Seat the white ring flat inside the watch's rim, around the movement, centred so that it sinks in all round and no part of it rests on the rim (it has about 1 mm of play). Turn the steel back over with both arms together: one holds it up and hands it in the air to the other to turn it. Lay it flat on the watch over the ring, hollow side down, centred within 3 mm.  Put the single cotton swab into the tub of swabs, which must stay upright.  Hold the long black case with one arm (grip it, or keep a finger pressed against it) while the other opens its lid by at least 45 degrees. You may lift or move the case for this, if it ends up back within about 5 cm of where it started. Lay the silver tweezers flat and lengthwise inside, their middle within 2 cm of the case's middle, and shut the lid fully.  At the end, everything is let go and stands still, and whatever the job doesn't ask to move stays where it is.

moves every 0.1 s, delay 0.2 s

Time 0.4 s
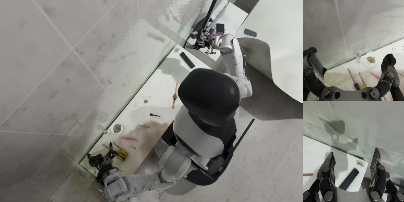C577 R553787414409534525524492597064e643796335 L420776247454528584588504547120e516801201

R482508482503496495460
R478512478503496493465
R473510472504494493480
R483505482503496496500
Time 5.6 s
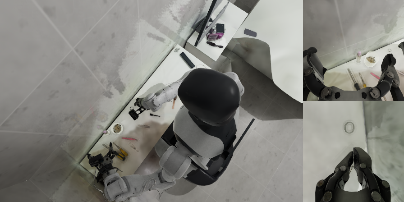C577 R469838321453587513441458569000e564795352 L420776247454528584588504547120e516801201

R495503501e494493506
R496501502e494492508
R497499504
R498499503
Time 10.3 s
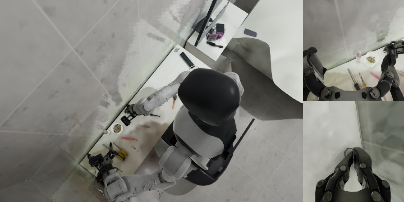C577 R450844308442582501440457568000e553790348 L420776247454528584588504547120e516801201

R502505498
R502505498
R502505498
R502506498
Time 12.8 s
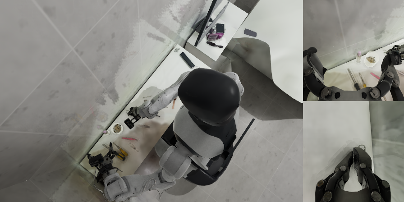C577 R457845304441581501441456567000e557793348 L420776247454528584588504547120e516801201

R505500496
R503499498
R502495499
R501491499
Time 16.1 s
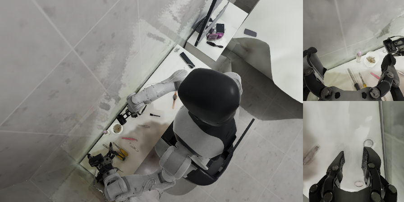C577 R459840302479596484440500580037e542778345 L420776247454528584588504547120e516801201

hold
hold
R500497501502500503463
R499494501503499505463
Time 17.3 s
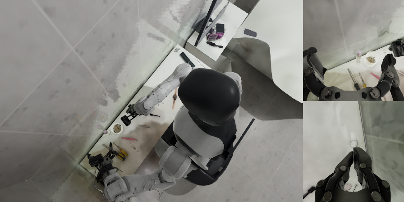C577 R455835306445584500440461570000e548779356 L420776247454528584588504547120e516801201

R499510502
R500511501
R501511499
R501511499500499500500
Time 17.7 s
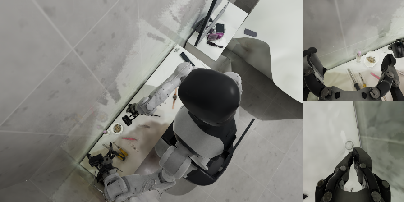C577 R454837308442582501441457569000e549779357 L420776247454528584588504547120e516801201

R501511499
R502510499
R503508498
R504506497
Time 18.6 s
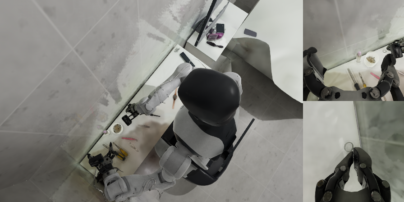C577 R453840308442582501441457568000e550780357 L420776247454528584588504547120e516801201

hold
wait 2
R498502500
R497504500
R496504500
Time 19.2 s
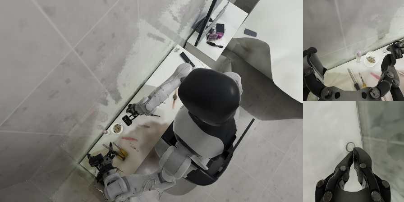C577 R453840308442582501441457568000e550780356 L420776247454528584588504547120e516801201

R496504499
R496504499
R496505500
R497506500
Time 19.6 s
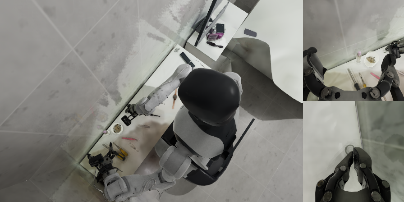C577 R452842308442582501441457568000e549781355 L420776247454528584588504547120e516801201

R498506500
R499506500
R500504500
R500503500
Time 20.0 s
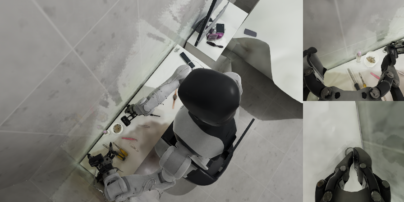C577 R451844308442582501441457568000e549781354 L420776247454528584588504547120e516801201

R500502500
R500503500
R500503500
R500503500
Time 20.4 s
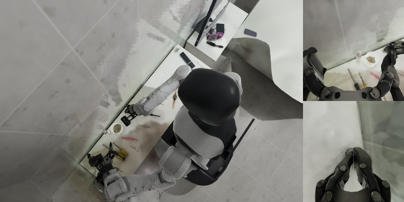C577 R451845308442582501441457568000e549781353 L420776247454528584588504547120e516801201

R500502500
R501503500
R501504500
R500500500
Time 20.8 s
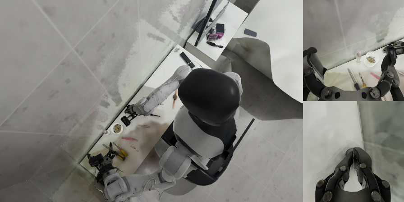C577 R450846308442581501441457568000e549781353 L420776247454528584588504547120e516801201

hold
R500499500
hold
hold
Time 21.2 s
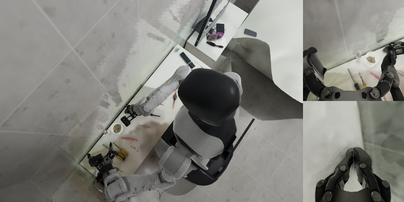C577 R450846308442581501441457568000e549781353 L420776247454528584588504547120e516801201

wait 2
R502500500
R504500498
R509500495
R512500492
R514501489
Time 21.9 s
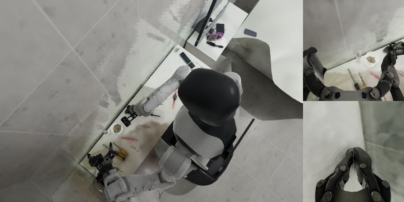C577 R451846307442582501441457568000e549782353 L420776247454528584588504547120e516801201

R513501490
R509501493
R507501495
R507501495
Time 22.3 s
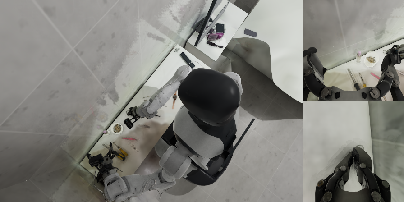C577 R456845304442582501440457568000e550783354 L420776247454528584588504547120e516801201

R506502495
R504500497
R502498499
R501494500
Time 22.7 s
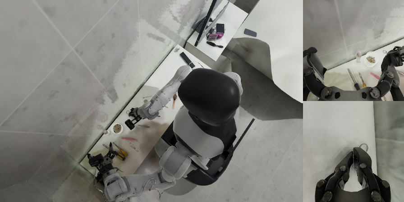C577 R458845302443582501440457568000e551783354 L420776247454528584588504547120e516801201

R500490500
R498491501
R497493502
R497495503
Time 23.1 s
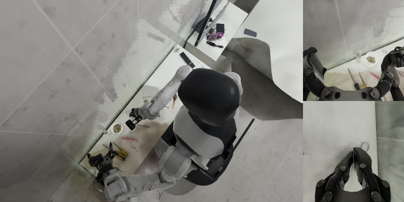C577 R459844301443582500440458568000e551783354 L420776247454528584588504547120e516801201

R497495503
R496495503
R496495503
R498497502
R499498501
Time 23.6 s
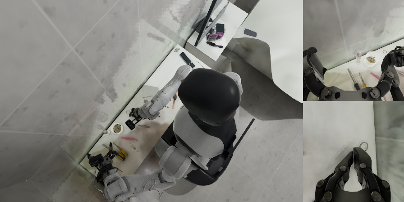C577 R459843302443582501440458568000e551783355 L420776247454528584588504547120e516801201

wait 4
R500498500498501498536
R500496500497502495536
R499492501494503490528
R499489500492504486509
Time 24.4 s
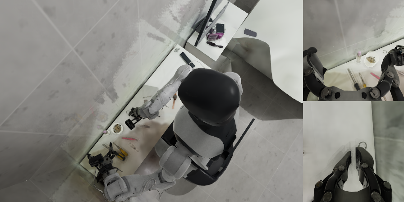C577 R459842302446584500440461570027e550782354 L420776247454528584588504547120e516801201

R497487501492505486500
R498488501492505486500
R498489501491505485500
R498490501491505485500
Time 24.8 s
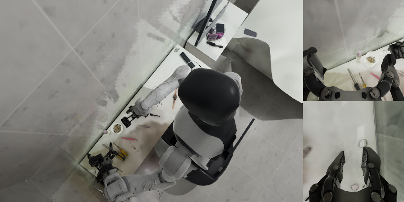C577 R459838302464593492438483577036e546779351 L420776247454528584588504547120e516801201

R497497501495503491500e488485495
R498504501498501497500e493488501
R500508502
R500509502500501499500
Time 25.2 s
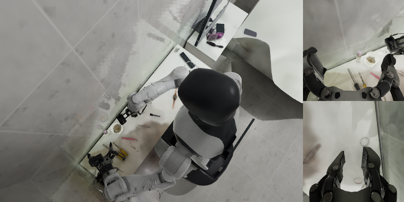C577 R459837302477596485440498580036e542775349 L420776247454528584588504547120e516801201

R500509501
R501509499e497495500
R503508497499499498500e496493500
R501504502
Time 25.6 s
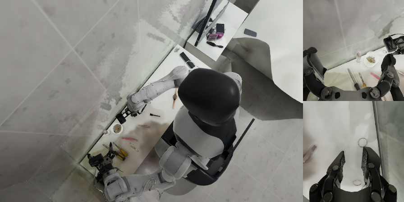C577 R459839302477596484441499581036e541773349 L420776247454528584588504547120e516801201

R499502501
R500501498
hold
hold
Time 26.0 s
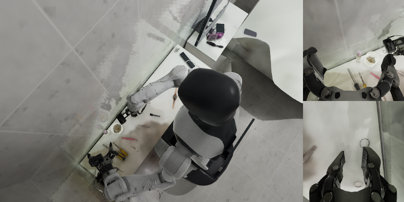C577 R459840303478596484441500581036e540772349 L420776247454528584588504547120e516801201

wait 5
R500497501502500503464
R499494502503499505464
R498493503506496510477
R497493505509496514500
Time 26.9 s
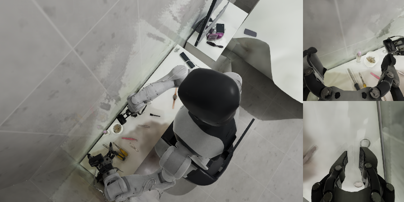C577 R459839302475596486440496580004e541772351 L420776247454528584588504547120e516801201

R499494504509495516500
R499495503509494516500
R499496504509494515500e508498515
R499497503509495515500
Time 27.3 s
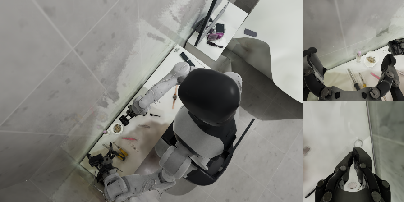C577 R457837304455589496439473574000e544772356 L420776247454528584588504547120e516801201

R498502505506497509500
R499507503502498503500
R497507504
R498508505
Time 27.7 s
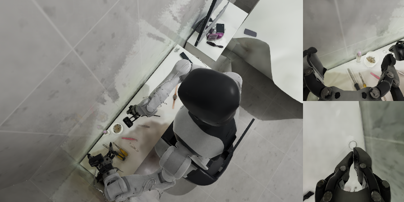C577 R456836305443582500440458568000e546772359 L420776247454528584588504547120e516801201

R499509504
R500510502
R501510501500500500500
R502509499
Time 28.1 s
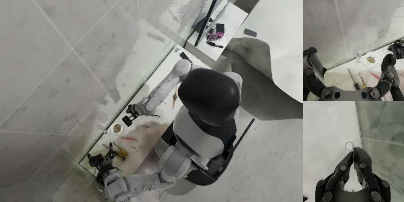C577 R454838307442582501441457568000e546772359 L420776247454528584588504547120e516801201

R503507498
R503506498
R503505497
R503505497
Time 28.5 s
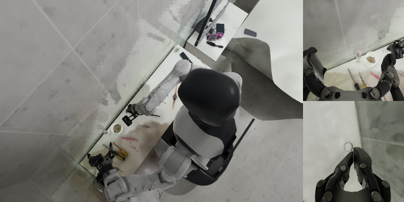C577 R453839308442581501441457568000e546773359 L420776247454528584588504547120e516801201

R503504497
R503504498
R502503498
R502502499
hold
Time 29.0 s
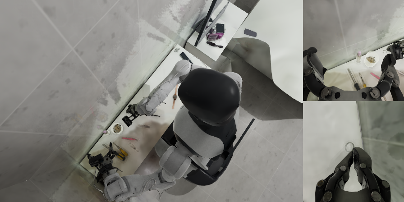C577 R454840307442582501440457568000e546773359 L420776247454528584588504547120e516801201

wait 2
R498502500
R496504500
R496504500
R496505500
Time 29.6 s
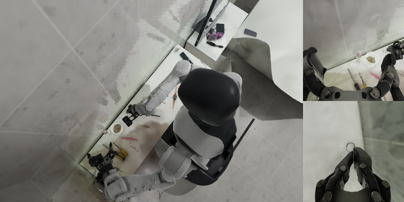C577 R453841307442582501441457568000e546774358 L420776247454528584588504547120e516801201

R495505500
R496505499
R497505499
R498506499
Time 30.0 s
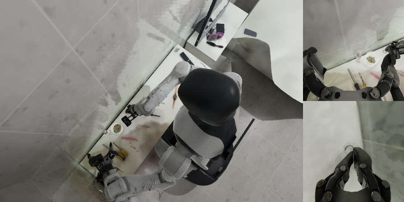C577 R452843307442582501441457568000e546774357 L420776247454528584588504547120e516801201

R499506500
R500504499
R500503499
R499503499
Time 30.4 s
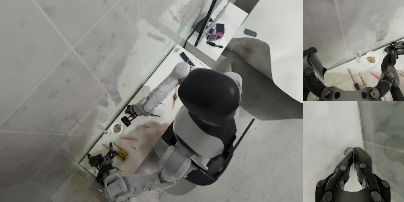C577 R451845307442582501441457568000e545775356 L420776247454528584588504547120e516801201

R500503500
R500503500
R500503499
R500503500
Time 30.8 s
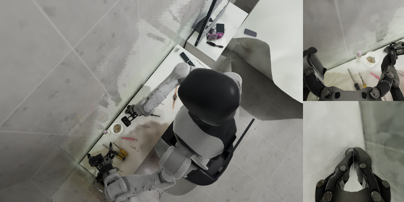C577 R451845307442582500440457568000e545775356 L420776247454528584588504547120e516801201

R500503499
R500504500
R500500500
R500500500
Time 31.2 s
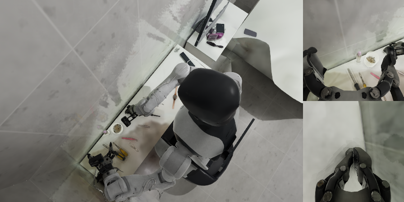C577 R451846307442581500441457568000e545775355 L420776247454528584588504547120e516801201

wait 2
R502500499
R504501497
R509501494
R512501492
R513501491
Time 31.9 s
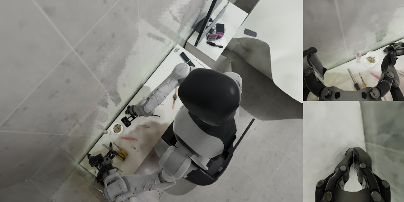C577 R452846306442581501441457568000e546776355 L420776247454528584588504547120e516801201

R512501491
R508501494
R507501495
R507501496
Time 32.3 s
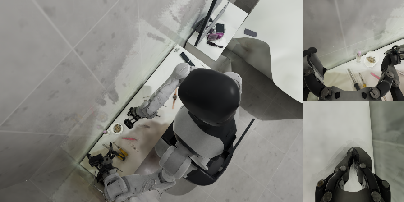C577 R456846303442581500440457568000e546776356 L420776247454528584588504547120e516801201

R506502497
R503500499
R501498500
R500494500
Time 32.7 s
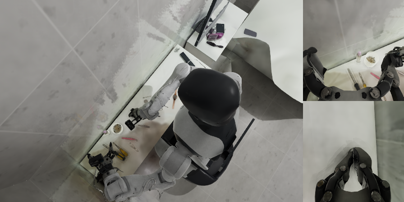C577 R458846301442581500440457568000e547777356 L420776247454528584588504547120e516801201

R500490501
R498490502
R496492504
R496495504
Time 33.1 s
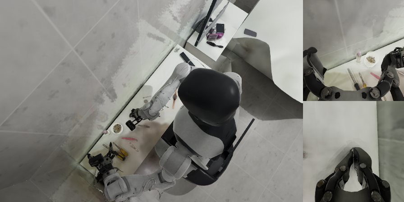C577 R459845301443582500440458568000e547777356 L420776247454528584588504547120e516801201

R496495503
R496495503
R496495503
R497497502
R498498501
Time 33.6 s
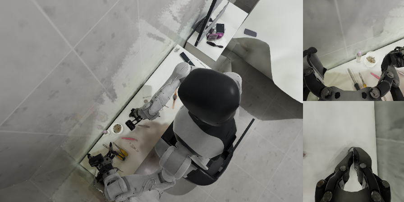C577 R458844301443582500440458568000e547776357 L420776247454528584588504547120e516801201

hold
hold
hold
hold
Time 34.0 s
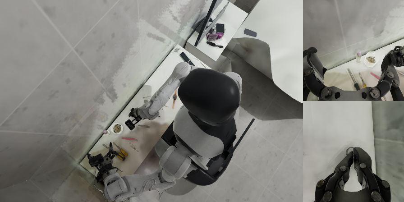C577 R458843301442582500440458568000e547776357 L420776247454528584588504547120e516801201

R500498500498501498536
R501496500497502495536
R500491501494503490528
R499488501492504486509
R496486503492505486500
R497487502492505486500
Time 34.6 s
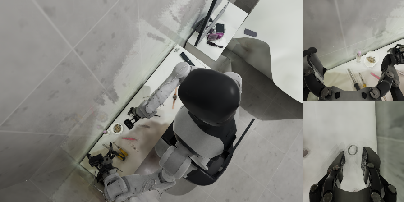C577 R459842301452588496438469572035e545775356 L420776247454528584588504547120e516801201

R498489502492506486500
R498490502491506485500
R498498501494503491500
R497504502498502497500
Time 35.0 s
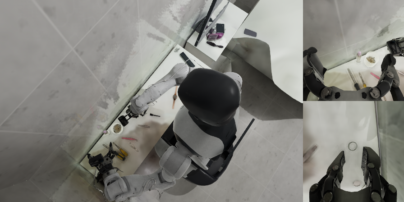C577 R459837302475596487439495579036e541771352 L420776247454528584588504547120e516801201

R500508500
R501509498e497495499
R502510498e497495500
R500508502501500499500
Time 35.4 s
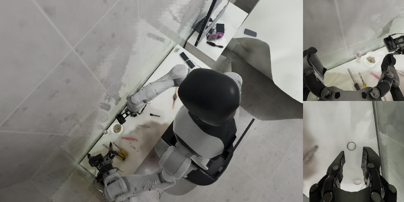C577 R459838301477596484441499581036e540770350 L420776247454528584588504547120e516801201

R500506501
R501504500
R501503499
R501503499
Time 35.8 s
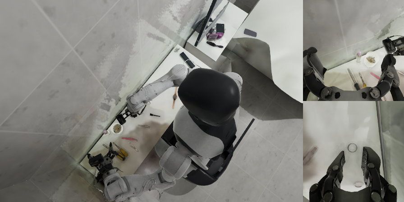C577 R458840302478596485441499581036e539769350 L420776247454528584588504547120e516801201

R501503499
R502503499
R502502499
R501502499
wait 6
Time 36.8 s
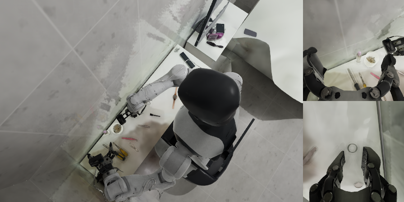C577 R458841302478596485441499581036e539769349 L420776247454528584588504547120e516801201

hold
R500502499
R500505499
R500505498
R500505498
R500506498
R500505499
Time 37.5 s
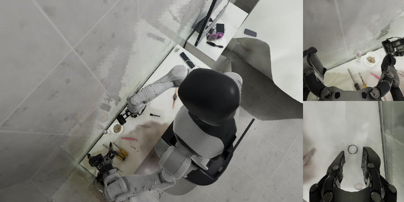C577 R458842302478596485441499581036e539770349 L420776247454528584588504547120e516801201

R501505499
R500506499
R500506499e498497499
R500504500e498496499
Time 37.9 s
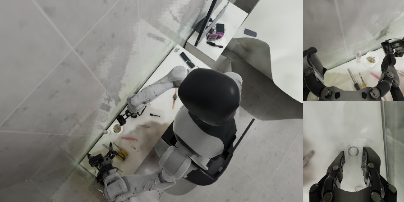C577 R458845301478596485441499581036e539770348 L420776247454528584588504547120e516801201

R499500503
R500500500500500500500
hold
R500499501
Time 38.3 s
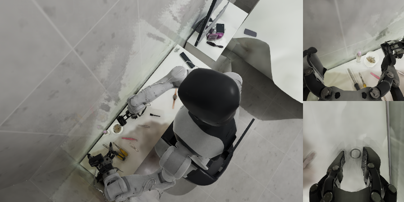C577 R459846300478596484441500581036e539770348 L420776247454528584588504547120e516801201

R500498502
R500497502
R500497502
R499497503
R499497503
R498497503
R498497503
R498498502
R498498502
R499499501
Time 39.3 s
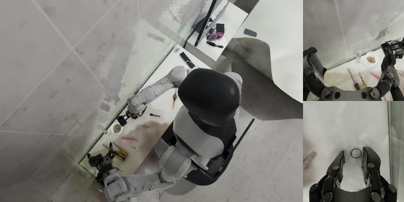C577 R459846300478596484441500581036e539770348 L420776247454528584588504547120e516801201

hold
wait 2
R500489504
R500478508501500500500
R498482506
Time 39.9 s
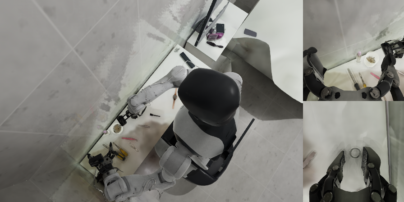C577 R459844301479596484441500581036e539769349 L420776247454528584588504547120e516801201

R498492501
hold
hold
hold
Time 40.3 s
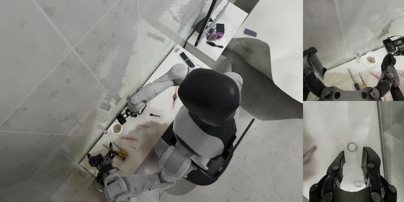C577 R459840302478596485441499581036e539768350 L420776247454528584588504547120e516801201

R500502499
R499504498
R499506498
R500508497
R502510496
R503510495
R504511495
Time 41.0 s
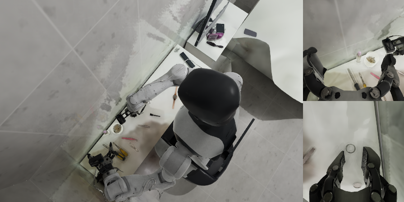C577 R457841303477596486441498581036e538768350 L420776247454528584588504547120e516801201

R503511496
R503511496e498500496
R504509496e498500496
R502506499
